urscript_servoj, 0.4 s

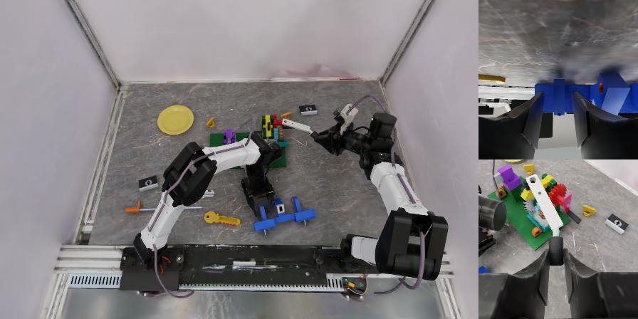R joints -8 73 44 -1 -54 -24, 346 -222 187, 62 73 -30, 76 -65 -1, 20. L joints -51 130 97 -69 23 -62, 158 -40 30, -43 -10 -90, 24 -97 -1, 38. Camera -160 0 962, 48 4 -88, 2 -100 -3
servoj([-0.1465, 1.2722, 0.7604, -0.0099, -0.9342, -0.4274]) # right
rq_move(197) # right
servoj([-0.8907, 2.2743, 1.6901, -1.1989, 0.4023, -1.0886]) # left
rq_move(143) # left

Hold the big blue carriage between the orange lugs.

rq_move(255) # right
servoj([-0.8873, 2.2725, 1.6922, -1.1959, 0.4143, -1.0843]) # left
